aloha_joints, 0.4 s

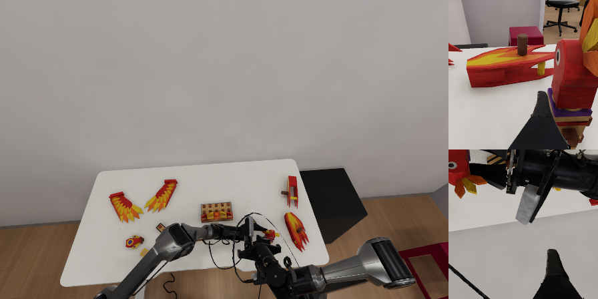R joints 92 56 -22 -58 64 -60, 164 -164 278, 73 17 -66, -8 98 17, 39. L joints -53 156 -94 55 -55 -25, 227 -251 85, -12 -96 -24, -99 12 0, 51. Camera -61 -56 1073, 63 -4 -77, -8 -100 -1
[-0.918, 2.730, -1.639, 0.955, -0.955, -0.443, 0.51, 1.608, 0.971, -0.387, -1.009, 1.114, -1.053, 0.39]

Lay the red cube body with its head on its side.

[-0.936, 2.775, -1.699, 0.934, -0.915, -0.451, 0.51, 1.608, 0.971, -0.387, -1.009, 1.114, -1.053, 0.39]
